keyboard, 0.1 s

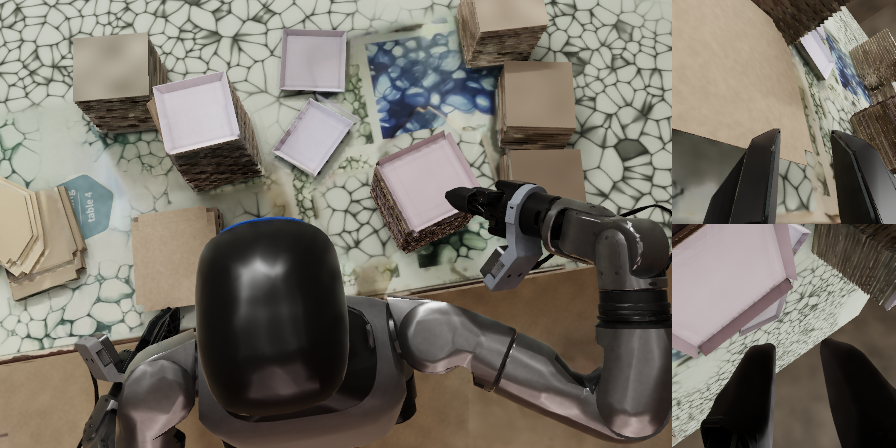R 149 734 225, -62 68 40, -78 -60 -19, 19. L -222 865 97, 35 18 92, 64 -77 -9, 20. Camera 948, 0 97 25, 100 0 0

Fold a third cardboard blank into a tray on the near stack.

L> d1
